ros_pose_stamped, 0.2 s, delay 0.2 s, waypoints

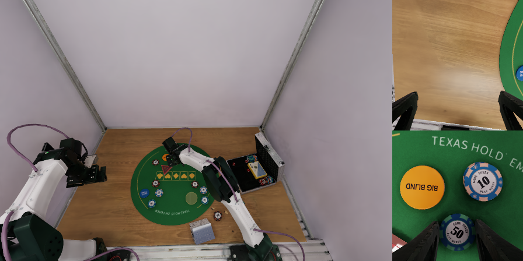R 461 52 16, 44 19 -88, 39 -92 0, 39. L 267 384 159, 16 3 -99, 17 -98 0, 88. Camera -64 -50 817, 69 -3 -72, -3 -100 1
right_pose: {position: {x: 0.4605, y: 0.0516, z: 0.0163}, orientation: {x: -0.949, y: -0.194, z: -0.242, w: 0.050}}
right_gripper: {position: 0.0386}
left_pose: {position: {x: 0.2669, y: 0.3838, z: 0.1586}, orientation: {x: -0.993, y: -0.086, z: -0.081, w: 0.006}}
left_gripper: {position: 0.0884}

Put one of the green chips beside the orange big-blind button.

right_pose: {position: {x: 0.4629, y: 0.0521, z: 0.0186}, orientation: {x: -0.949, y: -0.195, z: -0.243, w: 0.049}}
right_gripper: {position: 0.0355}
left_pose: {position: {x: 0.2663, y: 0.3835, z: 0.1589}, orientation: {x: -0.993, y: -0.084, z: -0.083, w: 0.006}}
